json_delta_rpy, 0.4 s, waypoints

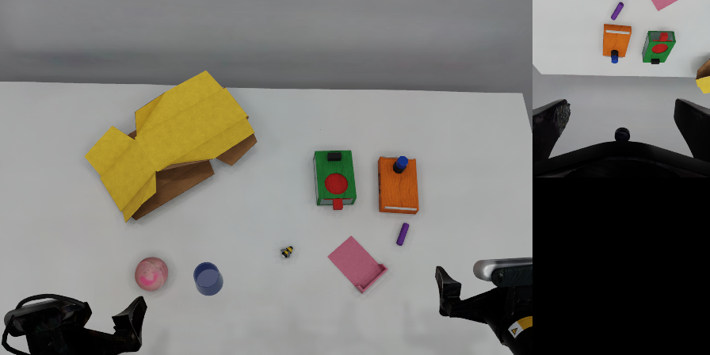R 218 -275 328, 74 8 -67, -9 100 2, 99. L 152 260 337, 73 -22 -64, -4 93 -37, 87. Camera 37 43 1065, 41 0 -91, 2 -100 1

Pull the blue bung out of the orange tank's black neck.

{"right": {"position": {"x": 75.8, "y": -3.6, "z": -13.7}, "rotation": {"roll": -0.2, "pitch": -0.4, "yaw": -1.0}}, "left": {"position": {"x": 26.9, "y": -25.1, "z": 13.4}, "rotation": {"roll": -9.9, "pitch": 6.8, "yaw": 1.7}, "grip": 0.86}}
